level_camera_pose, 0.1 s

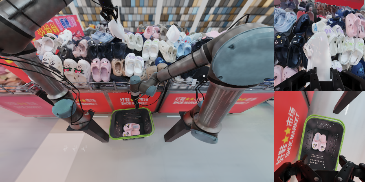R -17 643 408, -2 100 -5, 28 -4 -96, 88. L -182 79 822, 18 85 49, 98 -17 -6, 34. Camera 1399, 0 73 68, 100 0 0
R496661352498600495528496404088 L454520456518585549598483494034

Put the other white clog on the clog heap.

R491690346497600495521495402088 L451524480517583553598479502000
